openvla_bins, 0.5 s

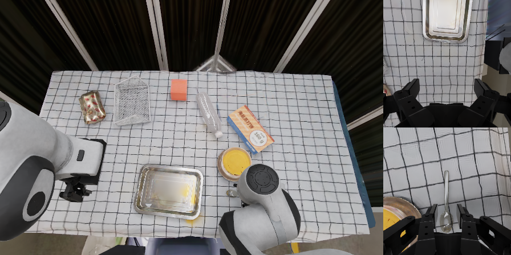R 197 246 749, 13 41 90, -22 90 -37, 30. L -268 125 553, -2 41 91, -4 91 -41, 85. Camera 855, 1 -37 -93

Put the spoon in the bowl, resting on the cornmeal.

130 134 140 129 127 127 91 128 128 128 128 128 128 255
